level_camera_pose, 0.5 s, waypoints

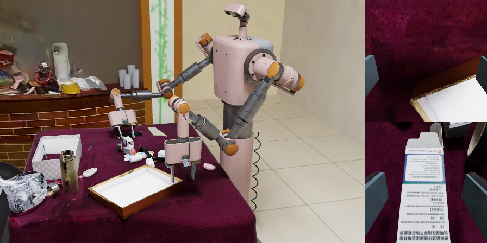R -297 816 1986, 29 67 -68, -91 -2 -41, 58. L 2 753 1413, 0 100 -2, -95 -1 -32, 78. Camera 857, 0 34 94, 100 0 0
R426704746529567432409498459058 L501688603500600498405499468078

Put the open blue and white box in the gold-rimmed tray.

R426705746530567433409499459052
